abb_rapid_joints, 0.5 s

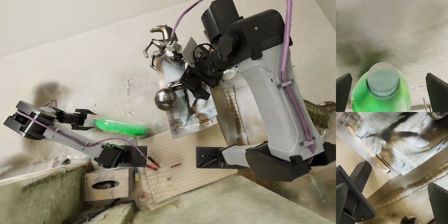R joints 23 95 107 -91 -16 -37, 256 -92 504, 6 33 -94, 89 -45 -10, 87. L joints 64 159 92 -36 10 -20, 186 514 44, 6 -26 -96, 99 -7 9, 80. Camera 73 10 962, 19 2 -98, 2 -100 -1
T_ROB_R: MoveAbsJ [23.3,95.0,106.8,-90.8,-16.2,-37.4], vmax, fine, tool0;
T_ROB_R: g_MoveTo 86.6;
T_ROB_L: MoveAbsJ [63.9,158.7,92.4,-35.8,10.1,-20.4], vmax, fine, tool0;
T_ROB_L: g_MoveTo 79.6;

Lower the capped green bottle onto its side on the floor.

T_ROB_R: g_MoveTo 86.8;
T_ROB_L: MoveAbsJ [64.5,139.6,86.3,-49.0,9.3,-19.0], vmax, fine, tool0;
T_ROB_L: g_MoveTo 86.9;
